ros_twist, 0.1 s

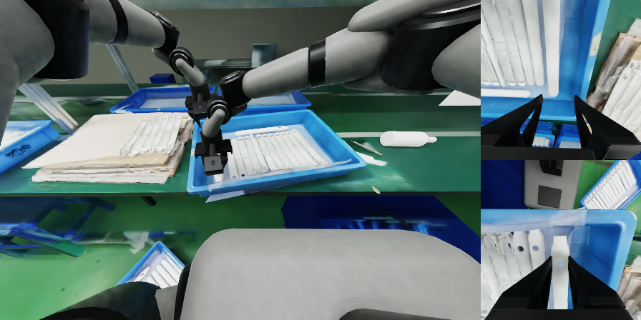R 347 141 64, -14 -3 -99, -18 98 0, 25. L 508 189 140, 0 -2 -100, -19 98 -2, 54. Base. Camera 65 61 396, 70 2 -71, 1 -100 -1

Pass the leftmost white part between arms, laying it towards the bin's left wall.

right_twist: {linear: {x: -0.001, y: 0.002, z: 0.031}, angular: {x: 0.00, y: 0.00, z: 0.00}}
right_gripper: {position: 0.012}
left_twist: {linear: {x: -0.003, y: -0.034, z: -0.041}, angular: {x: -0.02, y: 0.10, z: -0.05}}
left_gripper: {position: 0.053}
cmd_vel: {linear: {x: 0.000, y: 0.000}, angular: {z: 0.00}}
